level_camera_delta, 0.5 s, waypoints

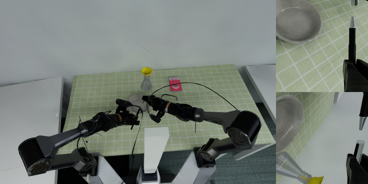R 18 736 460, -77 32 55, -45 -88 -13, 9. L -35 770 368, 55 72 42, 81 -34 -48, 8. Camera 930, -2 82 56, 100 3 0

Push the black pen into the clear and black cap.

R500500500500500500494 L501494503500500500494
